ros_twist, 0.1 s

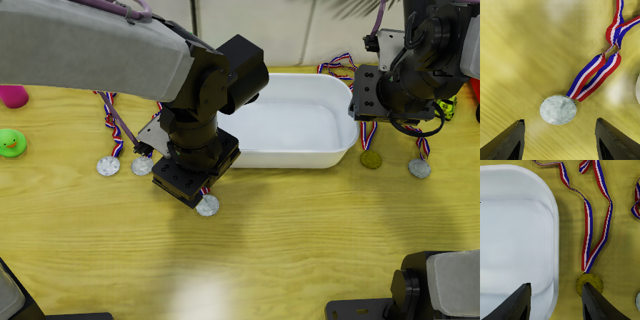R 292 -225 99, 41 9 -91, -4 -99 -11, 36. L 201 24 45, 2 -1 -100, 78 -62 2, 52. Camera -86 -3 556, 54 -5 -84, -5 -100 3

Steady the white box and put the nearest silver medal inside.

right_twist: {linear: {x: 0.004, y: 0.002, z: -0.010}, angular: {x: 0.00, y: 0.00, z: 0.00}}
right_gripper: {position: 0.035}
left_twist: {linear: {x: -0.002, y: -0.004, z: -0.019}, angular: {x: 0.00, y: 0.00, z: 0.00}}
left_gripper: {position: 0.052}
